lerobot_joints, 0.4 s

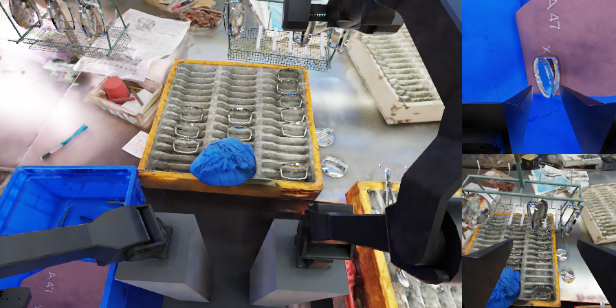R joints 1 71 75 -45 1 1, 355 -157 478, 75 -1 -66, 0 -100 1, 86. L joints 124 137 52 13 11 118, -179 485 30, -1 36 -93, 7 -93 -36, 37. Camera -118 -1 737, 54 3 -84, 6 -100 1
{"right_j1.pos": 0.8, "right_j2.pos": 70.9, "right_j3.pos": 74.8, "right_j4.pos": -45.3, "right_j5.pos": 1.0, "right_j6.pos": 0.6, "right_grip.pos": 100, "left_j1.pos": 123.5, "left_j2.pos": 137.0, "left_j3.pos": 52.3, "left_j4.pos": 12.8, "left_j5.pos": 10.9, "left_j6.pos": 117.7, "left_grip.pos": 43}

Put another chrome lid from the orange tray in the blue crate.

{"right_j1.pos": 0.8, "right_j2.pos": 70.9, "right_j3.pos": 74.8, "right_j4.pos": -45.3, "right_j5.pos": 1.0, "right_j6.pos": 0.6, "right_grip.pos": 100, "left_j1.pos": 119.3, "left_j2.pos": 134.8, "left_j3.pos": 51.5, "left_j4.pos": 10.8, "left_j5.pos": 10.8, "left_j6.pos": 117.1, "left_grip.pos": 43}
